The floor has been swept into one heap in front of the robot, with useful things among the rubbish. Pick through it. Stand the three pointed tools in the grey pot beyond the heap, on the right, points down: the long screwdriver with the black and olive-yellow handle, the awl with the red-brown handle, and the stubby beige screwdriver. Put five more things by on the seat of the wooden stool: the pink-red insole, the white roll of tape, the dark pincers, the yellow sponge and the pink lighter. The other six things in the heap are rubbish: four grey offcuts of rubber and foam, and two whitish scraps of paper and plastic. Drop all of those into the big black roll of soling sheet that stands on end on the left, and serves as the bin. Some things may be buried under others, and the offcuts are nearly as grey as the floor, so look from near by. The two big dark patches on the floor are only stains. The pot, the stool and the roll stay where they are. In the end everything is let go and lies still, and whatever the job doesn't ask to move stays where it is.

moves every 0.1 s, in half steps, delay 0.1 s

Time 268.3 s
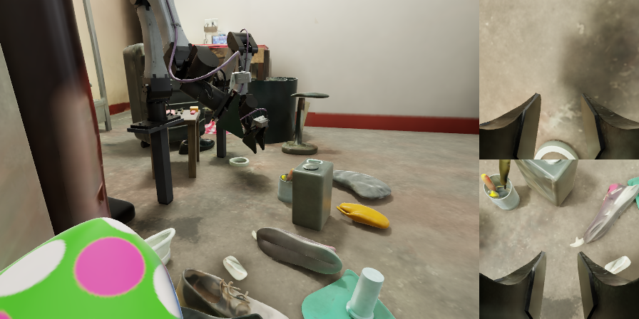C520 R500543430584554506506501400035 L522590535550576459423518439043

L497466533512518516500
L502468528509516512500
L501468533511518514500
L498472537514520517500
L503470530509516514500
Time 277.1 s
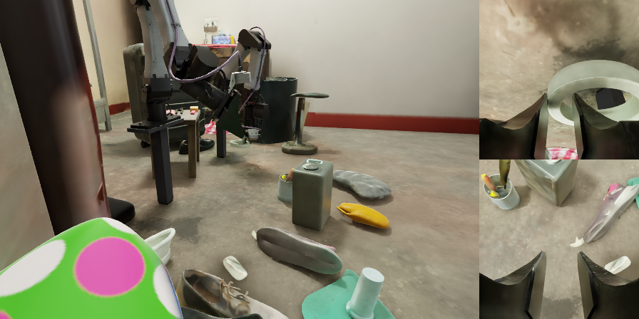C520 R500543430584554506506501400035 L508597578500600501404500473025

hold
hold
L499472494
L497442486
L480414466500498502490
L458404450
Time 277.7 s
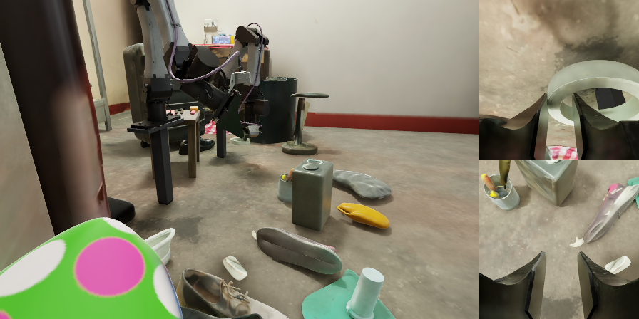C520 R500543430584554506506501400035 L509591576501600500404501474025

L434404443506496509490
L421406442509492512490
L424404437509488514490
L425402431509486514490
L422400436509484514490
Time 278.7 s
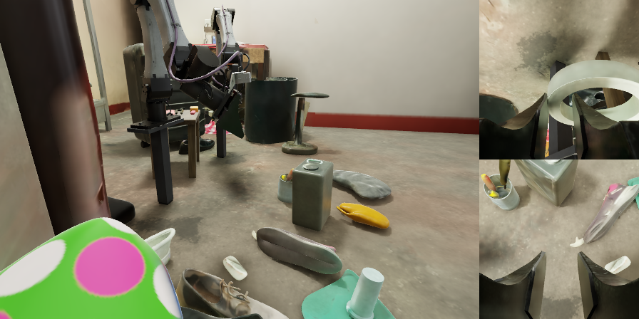C520 R500543430584554506506501400035 L483552549496600501403497476025

L411446479507484505490
L438462481505486503490
L436468474500486502490
L429472469498486498490
L413470462497488497490
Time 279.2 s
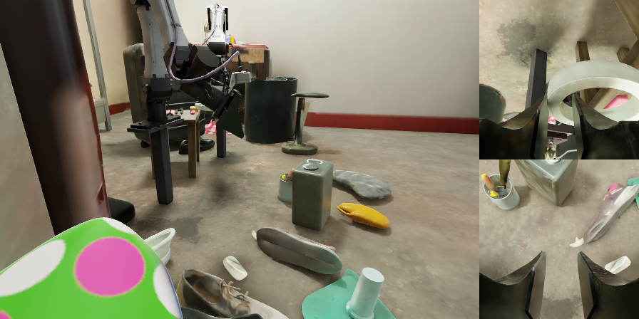C520 R500543430584554506506501400035 L469545547496600505404497473025

L434476464496490499490
L437486465497486497490
L434496470499486494490
L427500468500488492490
L431518469498490492490
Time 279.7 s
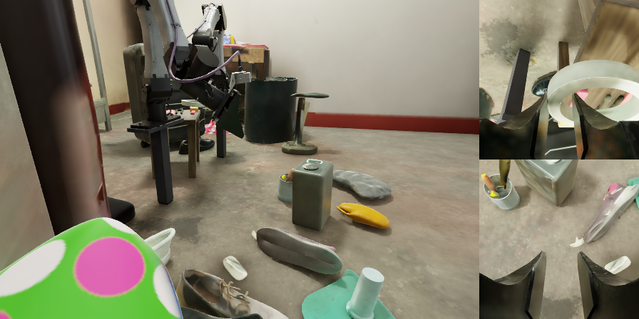C520 R500543430584554506506501400035 L454540543496600502404497471025

L450532470498488492490
L461540474498488492490
L472542469495490495490
L482540465491492498490
L488538464491494498490
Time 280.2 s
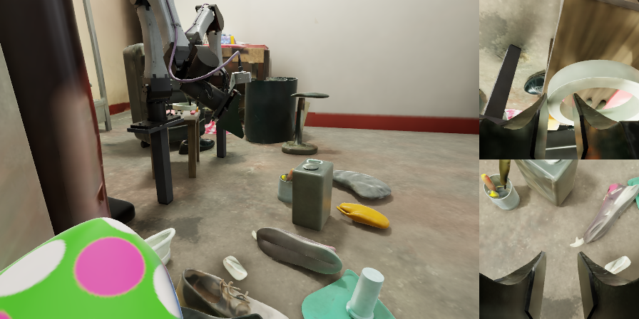C520 R500543430584554506506501400035 L446544543500600505405501469025

L491540469493496497490
L495542477495496497490
L494540481495496497490
L496540482
L496542482
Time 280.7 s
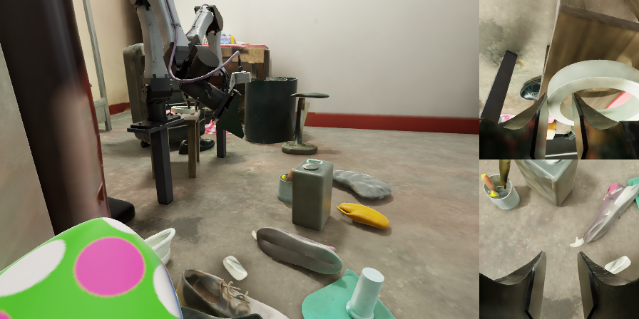C520 R500543430584554506506501400035 L446547541499600503406500467025

L496538482
L494532485
L494526485496498499514
L497524486498498498512
L497524486498498498511
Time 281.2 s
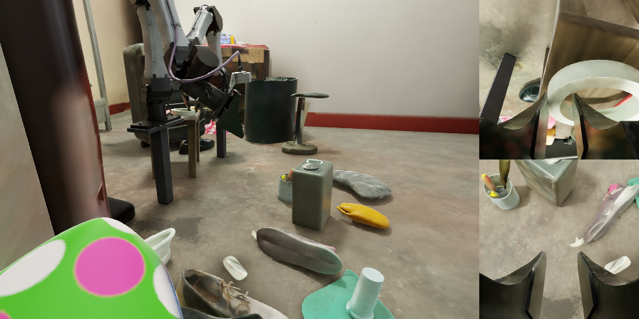C520 R500543430584554506506501400035 L445549541499600503406500467030

L497522486
L497520488
L498512490
L499506494
hold
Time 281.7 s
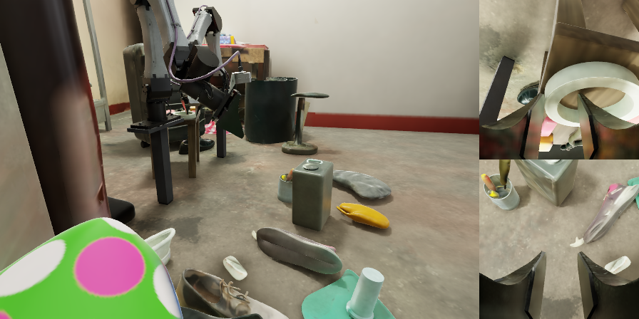C520 R500543430584554506506501400035 L445552539499600502406500466036

hold
hold
hold
hold
L500482502500500500512
L500466502500500500512
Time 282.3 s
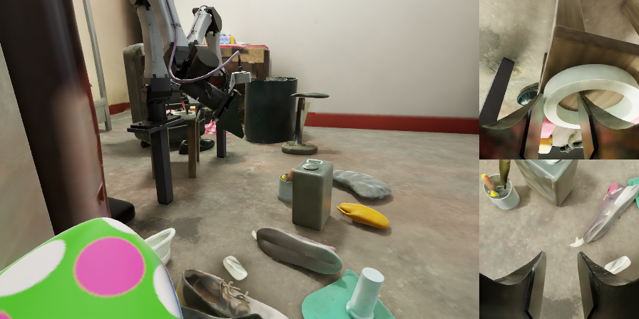C520 R500543430584554506506501400035 L445552539500600501406500466038

L501438504500500500507
L501408504
L501374504
L502350510
L510344535
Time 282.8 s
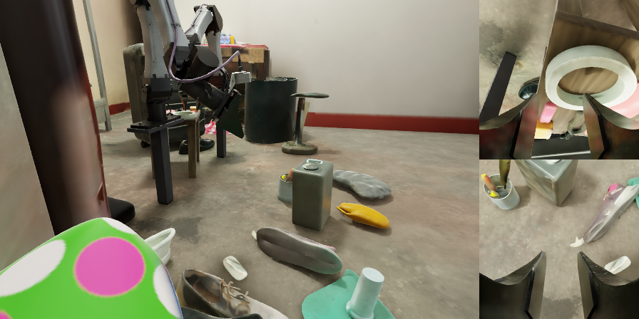C520 R500543430584554506506501400035 L445543538500600501406500466047

L517346558
L517388556505500497500
L514428544507500496500
L509462529508500498500
L506474519
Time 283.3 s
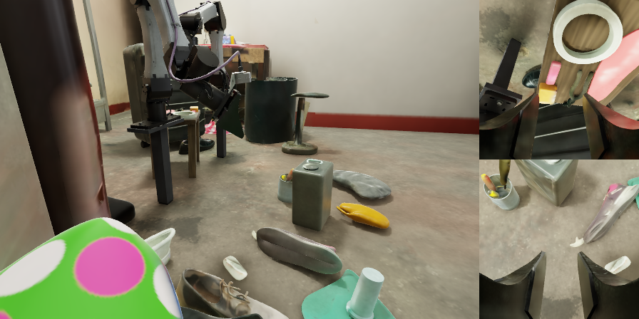C520 R500543430584554506506501400035 L446524543500600500406500466047

L505474511
L502474508
L501476504
L500480502
L500486502
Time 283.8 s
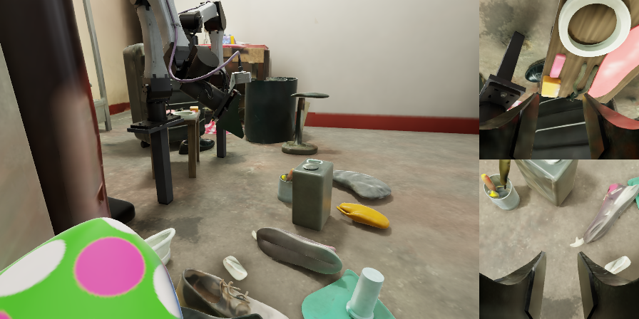C520 R500543430584554506506501400035 L447523545501600503406502466047

L500492500
hold
hold
hold
hold
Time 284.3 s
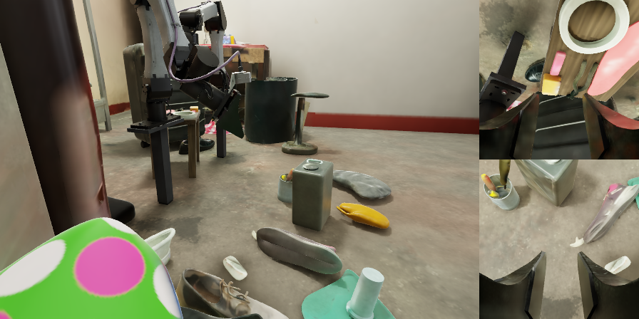C520 R500543430584554506506501400035 L447521545501600502406501466047

hold
hold
hold
hold
hold
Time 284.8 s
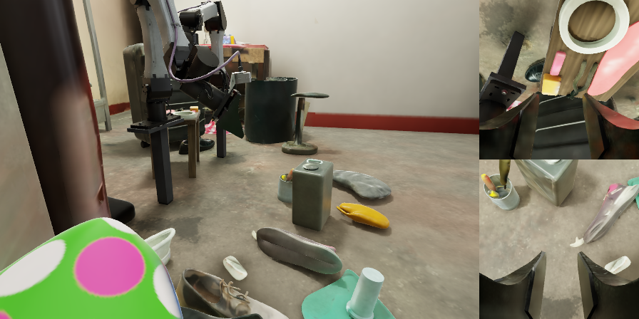C520 R500543430584554506506501400035 L447521545501600502406501466047

hold
hold
hold
hold
hold
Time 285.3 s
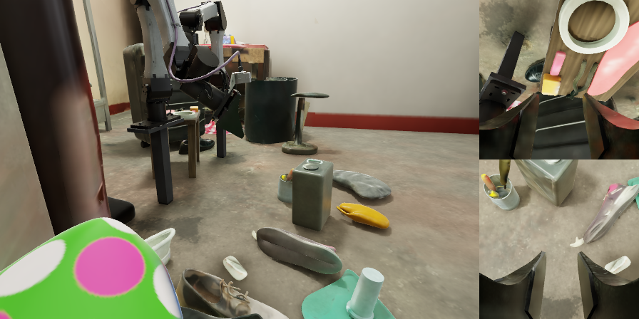C520 R500543430584554506506501400035 L447521545501600502406501466047

done
